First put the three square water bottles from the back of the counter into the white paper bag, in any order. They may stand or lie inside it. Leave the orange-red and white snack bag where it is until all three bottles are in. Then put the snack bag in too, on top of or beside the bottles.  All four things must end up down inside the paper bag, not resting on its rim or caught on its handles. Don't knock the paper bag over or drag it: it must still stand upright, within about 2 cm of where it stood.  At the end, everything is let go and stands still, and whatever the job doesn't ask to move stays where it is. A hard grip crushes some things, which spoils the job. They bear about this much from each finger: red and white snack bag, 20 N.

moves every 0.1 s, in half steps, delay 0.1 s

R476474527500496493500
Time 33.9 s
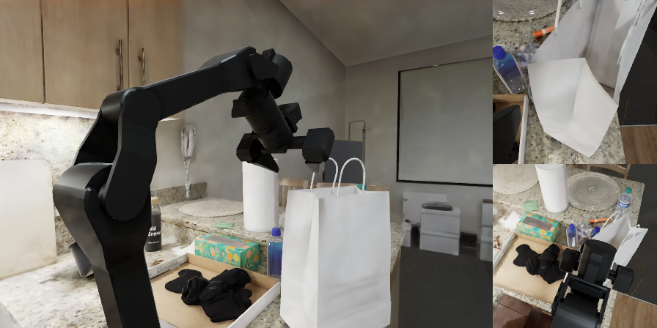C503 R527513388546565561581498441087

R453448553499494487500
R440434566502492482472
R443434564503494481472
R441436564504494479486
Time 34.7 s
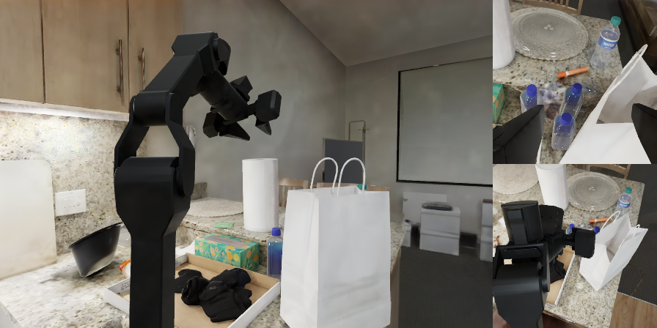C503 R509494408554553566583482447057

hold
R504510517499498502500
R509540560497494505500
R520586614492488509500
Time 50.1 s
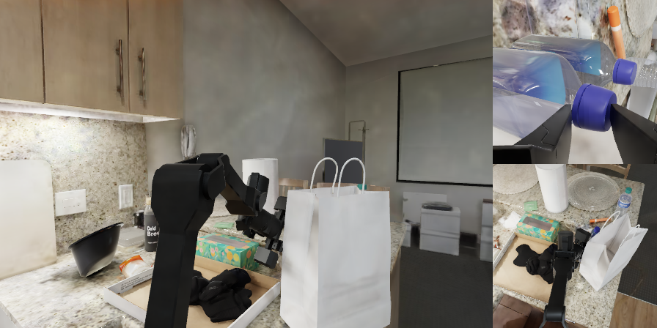C503 R533561435564555554539416538020

R479382499507494500489
R476384497512496500494
R473386490516498505494
R471384486519498507494
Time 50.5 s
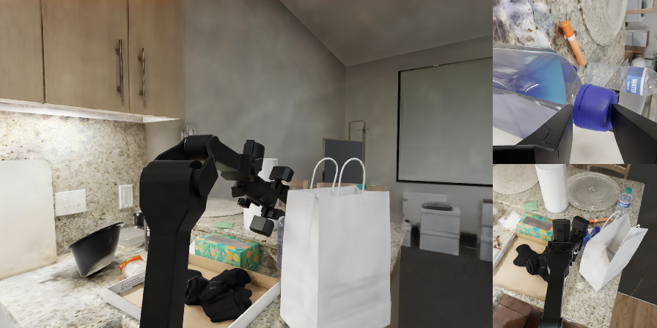C503 R529539435562551560539414534020

R472386480522500507504
R473388476524500508500
R478390467524502510500
R483390459524504510500
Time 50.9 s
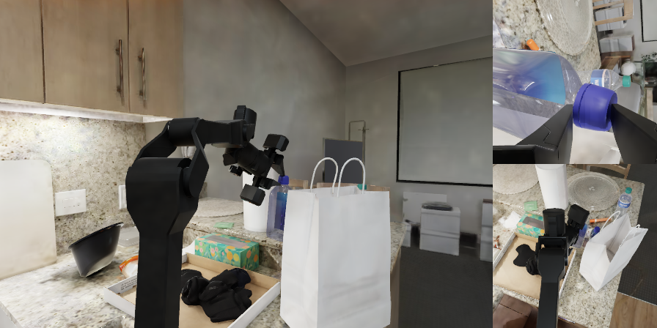C503 R524517430559545567544413520020

R491392450522504509500
R498396442524506508500
R511404434521506504500
R518410431519506500500
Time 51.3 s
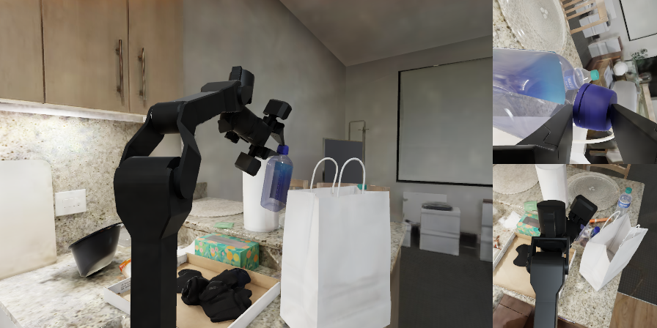C503 R523497420560538571549413505020

R529416424513508494500
R530416422511510490500
R533424417504510486500
R535426414502510482500
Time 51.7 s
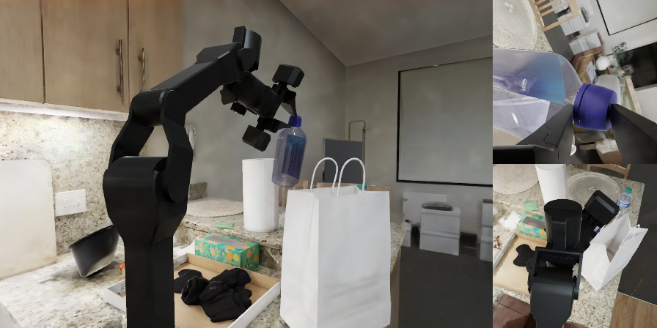C503 R531480403567529568543410496020

R534430413498510477500
R533430410496512472500
R518458445497506482500
R504484479499502494500
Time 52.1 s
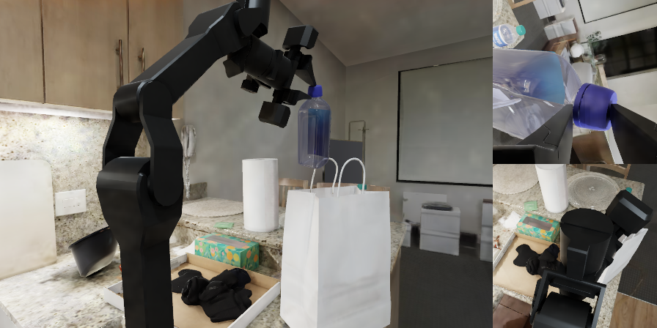C503 R537469389575520564529404496020

R497498498
hold
R497496498
R498496496
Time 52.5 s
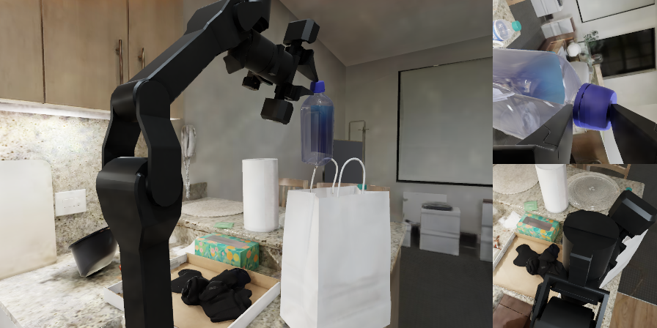C503 R536470390574521564530405496020

R499496497
hold
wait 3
R508510510498500499500
R525540535493504500500
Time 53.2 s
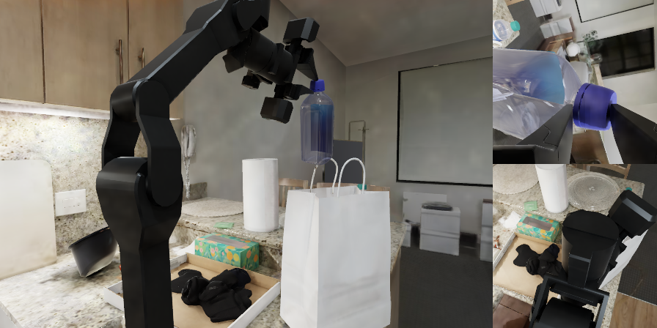C503 R537470391574521564530405496020

R547580568486506503500
R561620590480508506500
R564648594475508506500
R554660583475508503500
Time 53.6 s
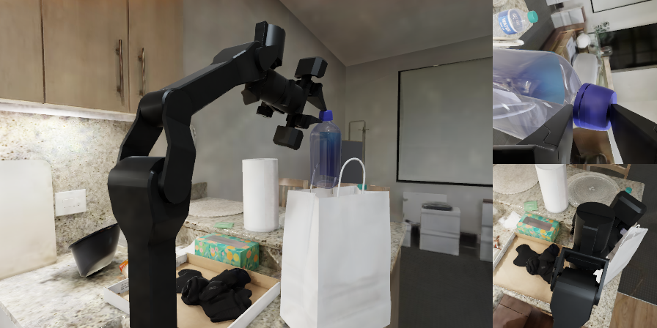C503 R548495407576532556533406508020

R543656567476508504500
R527630548482506503500
R515584526487504501500
R504534512
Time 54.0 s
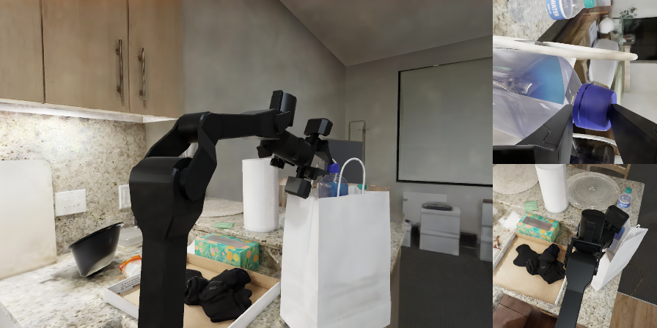C503 R553517415577539550535408517020

R502506501
hold
hold
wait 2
R499498502500500500525
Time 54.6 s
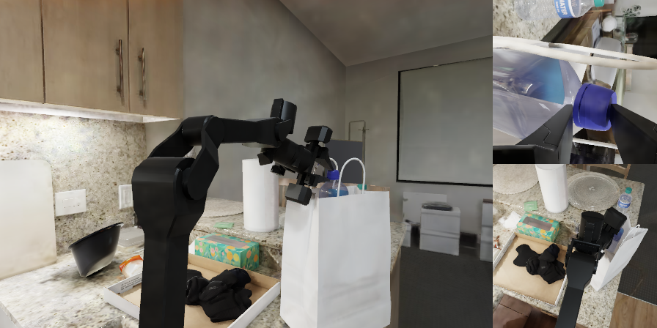C503 R553518415578539549535408518020

R500498500500500500525
R500500500500500500516
hold
hold
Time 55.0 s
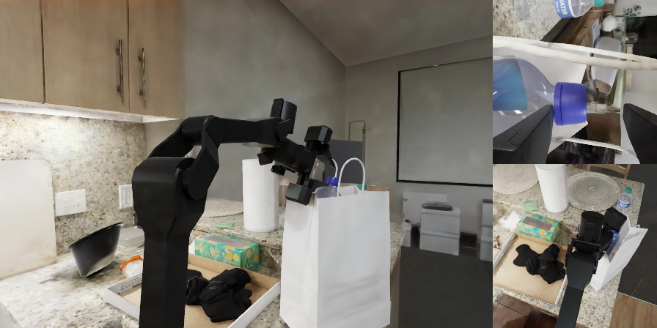C503 R553518415578539549535408518044

hold
hold
hold
hold
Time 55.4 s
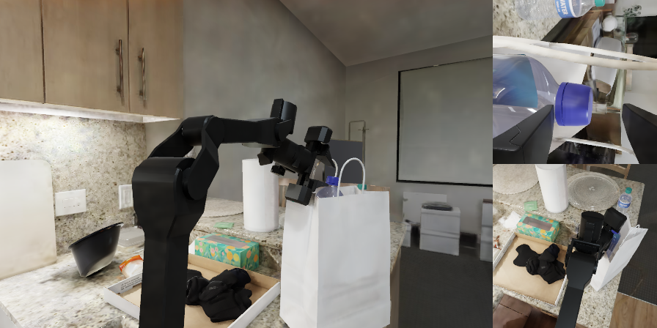C503 R553518415578539549535408518044

hold
hold
hold
hold
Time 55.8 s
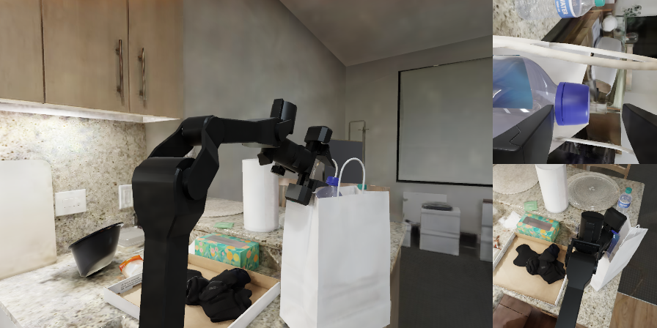C503 R553518415578539549535408518044

hold
hold
hold
hold
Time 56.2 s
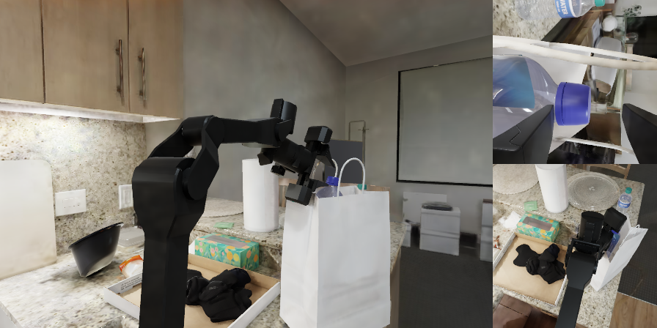C503 R553518415578539549535408518044

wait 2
R502490501
R503482502
R508470505
R516470508498500503500
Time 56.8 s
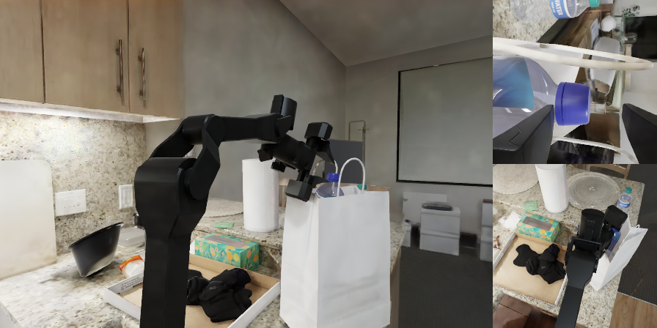C503 R554514416578539549535408517044

R523472512
R528476515499498502500
R525490516
R519496512499498502500
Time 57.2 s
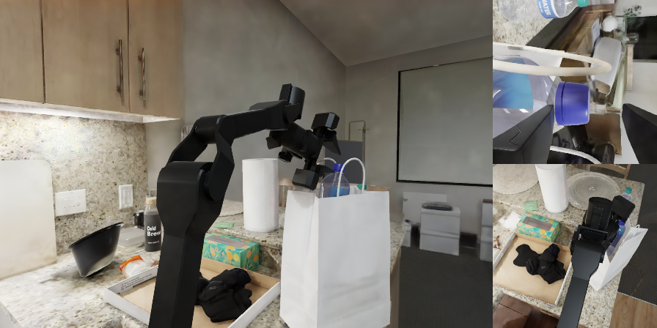C503 R559509418577540549536409518044

R514504509
R512504507
R512502507500498500500
R508502505
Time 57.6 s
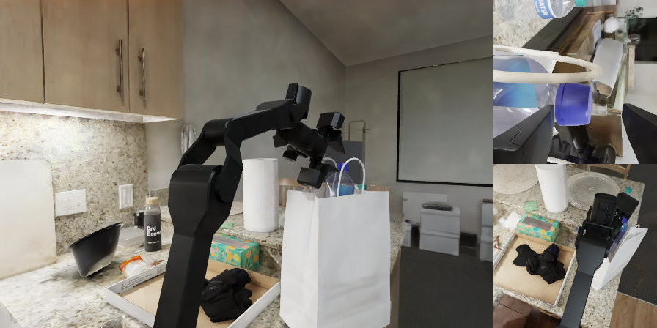C503 R562510420577541549537409519044

R507504504
R507502504
R506504506499498502500
R508504503
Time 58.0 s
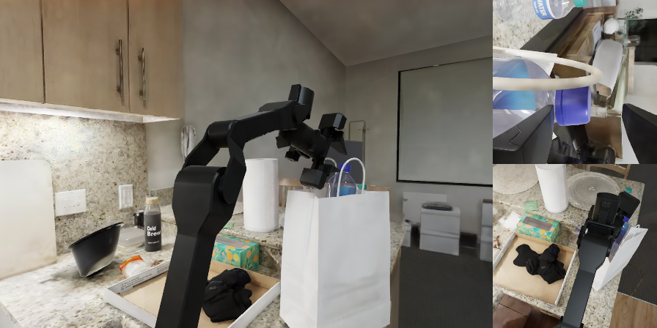C503 R563510421576541550537409519044

R510504504
R508504505
R507502504
R505504503
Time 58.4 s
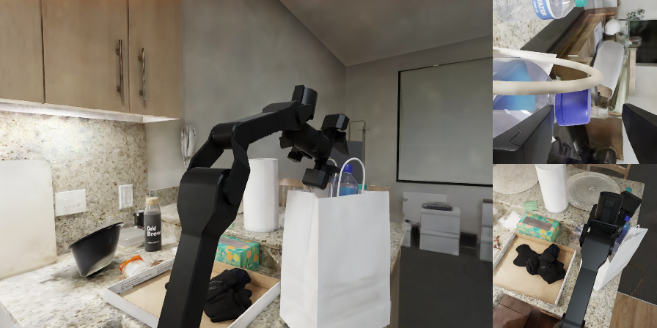C503 R564510422576542550537409519044

R507504504
R507504504498498499500
R507504504
R507502504
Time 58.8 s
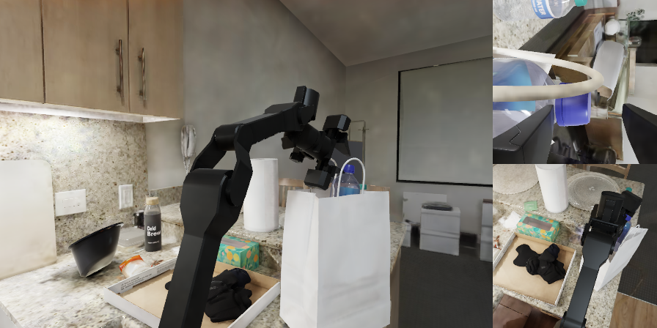C503 R566511422576542550536409520044

R503502502
hold
hold
hold
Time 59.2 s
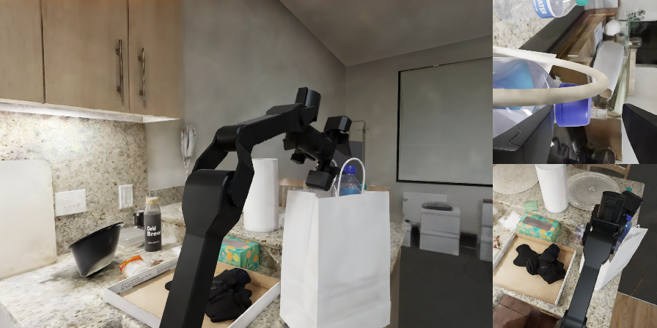C503 R566512422576542550536409521044

hold
hold
R500492500507496493514
R498480499516492482514
R498476499518492476520
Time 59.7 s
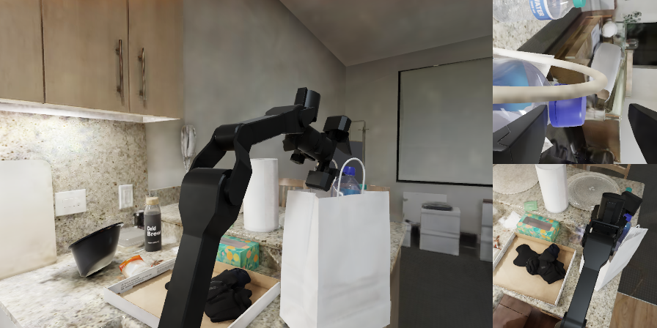C503 R566510423576535554531406517060

R498474496518494476512
R494472494518496476521
R493474493519498474512
R495484497512498484507
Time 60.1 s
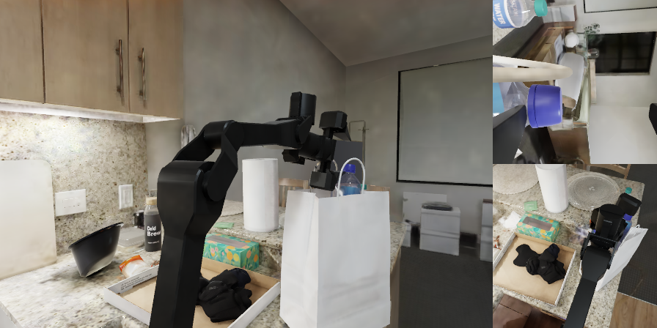C503 R565504422579514560514401505088

hold
hold
hold
hold
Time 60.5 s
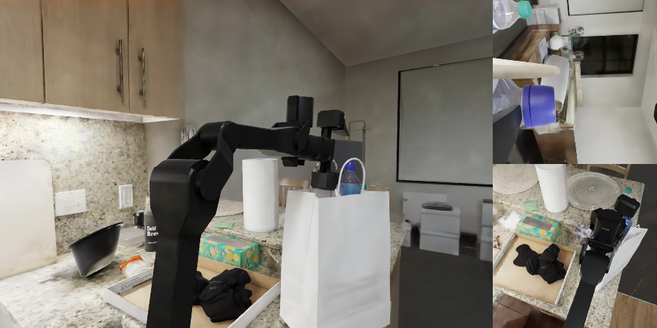C503 R565504422579511561511401503086

hold
R503502499503500511500
R507506500506502520500
R510506499506502520500
R509506501507502519500
R507506500508502517500
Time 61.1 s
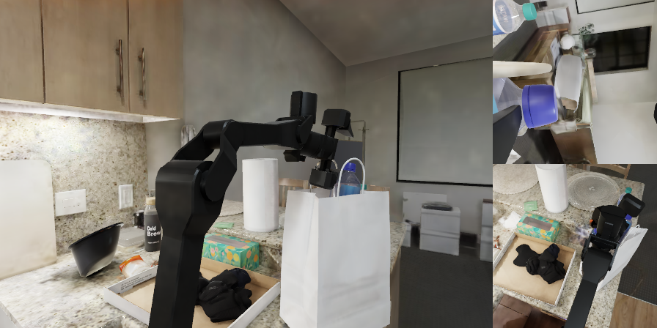C503 R566504421578518560523403499086

R507506497508504517500
R507506497508504517500
R506504499505502510500
R506506499505502510500
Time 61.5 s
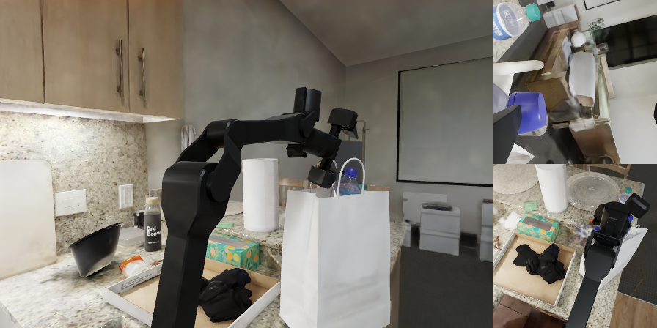C503 R568505421577523559534406492086

R506506499508502514500
R507506497509504520500
R507506497508504517500
R507508497508506517500
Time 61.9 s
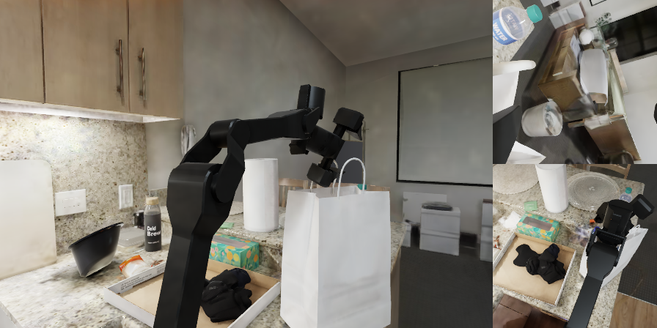C503 R569506420576528559543411486086

R506508499510506518500
R507508497512506519500
R505506496508504514500
R501504498503502507500
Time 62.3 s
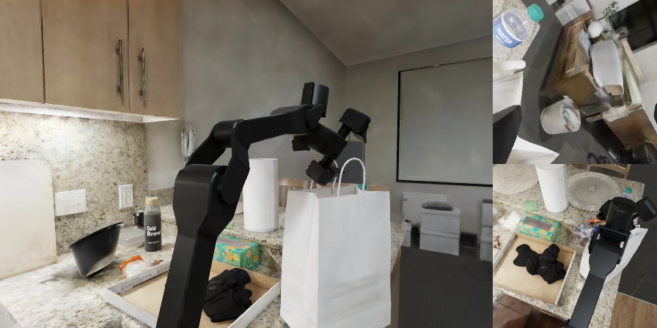C503 R570507419575532558552418478086

hold
hold
hold
hold
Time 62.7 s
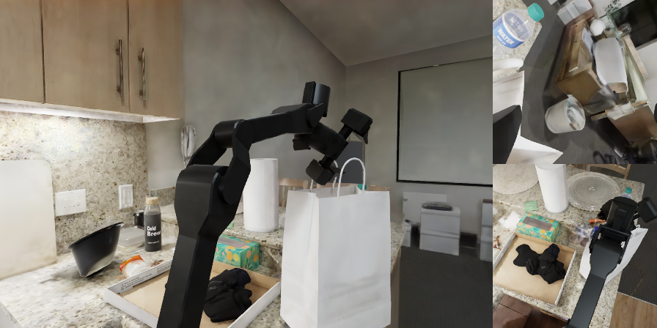C503 R570507419575532558553418478086

hold
hold
hold
hold
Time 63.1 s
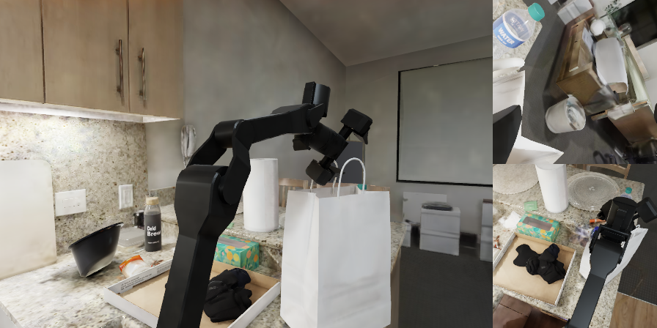C503 R570507419575533558553418478086

hold
hold
hold
hold
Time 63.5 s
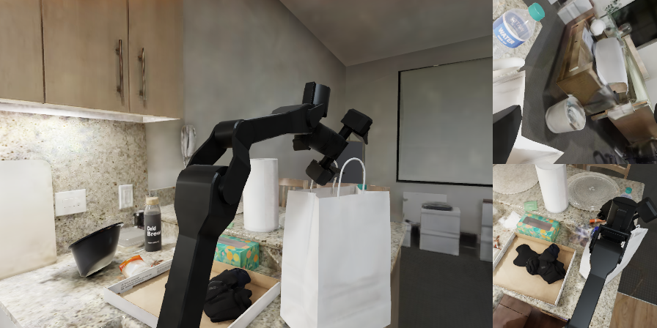C503 R570507419575533558553418478086

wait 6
R490498496500500504494
R480494490500500507494
R474492488502500508488
R474490488502500508489
R474490486501502510493
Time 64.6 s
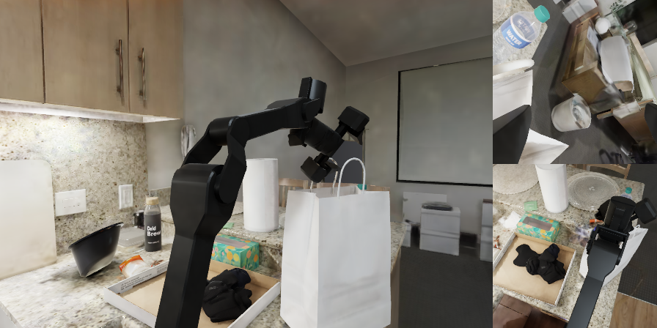C503 R565506418573536558557421478062

R474488486502502508500
R477490488502502508500
R476492490502500508500
R473492490502500508500
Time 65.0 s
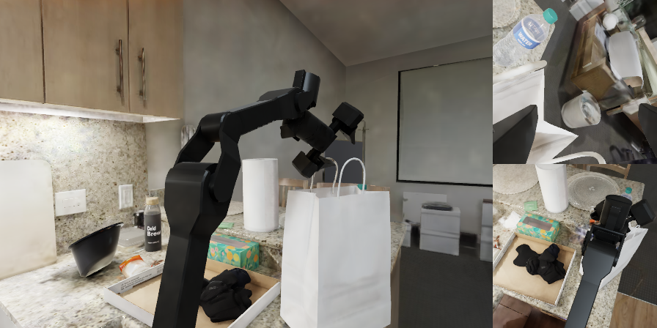C503 R560504415571540557561424477065

R472490492503502507500
R471490494503502507500
R470492491502502508500
R470490491502502508500
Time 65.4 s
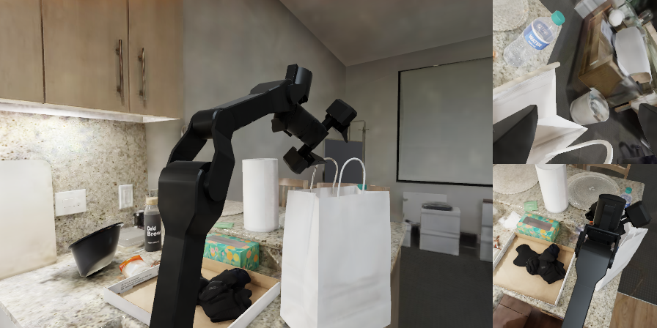C503 R554502414569544557565428476065

R475492491503502507500
R474494496503502507494
R472492496505502508494
R470492495505502508488
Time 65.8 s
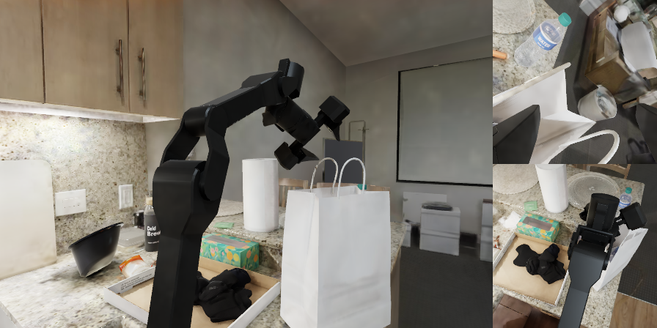C503 R549501413568546557568432474056

R470492495503502507491
R472492496503502507493
R474492496503502507500
R474490496503500507500
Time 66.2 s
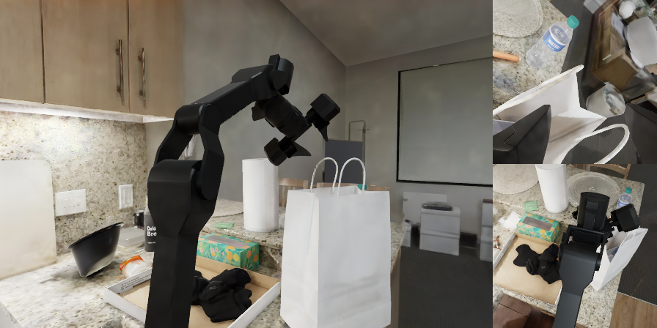C503 R543500412566548558571436472045

R483494497
R488496497502502504500
R486498500
R483494501505502503500
